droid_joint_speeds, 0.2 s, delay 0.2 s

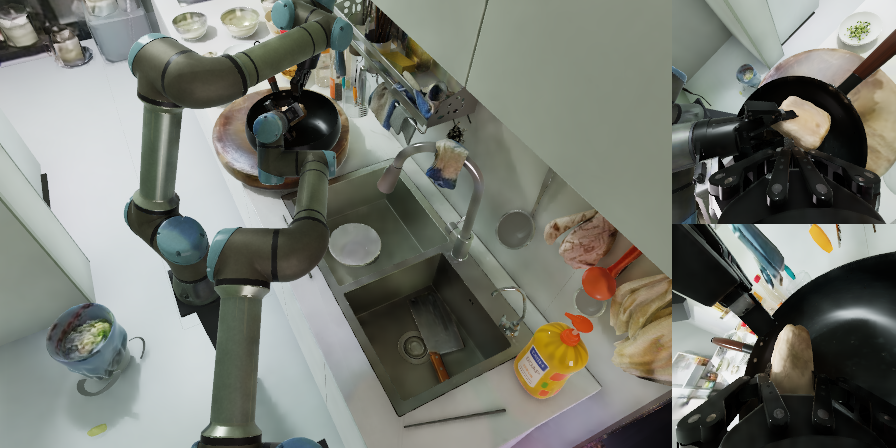R joints 154 -21 36 -161 -92 -122, 460 648 351, 47 68 -56, 19 -70 -69, 56. L joints 113 -66 70 -76 -84 67, 499 627 432, -34 1 -94, 72 64 -26, 0. Camera -28 -479 1334, 32 53 -79, 85 -52 0

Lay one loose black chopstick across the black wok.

[0.00, -0.01, 0.02, -0.01, 0.00, 0.00, 0.77, 0.01, 0.02, -0.05, 0.03, 0.00, 0.01, 1.00]
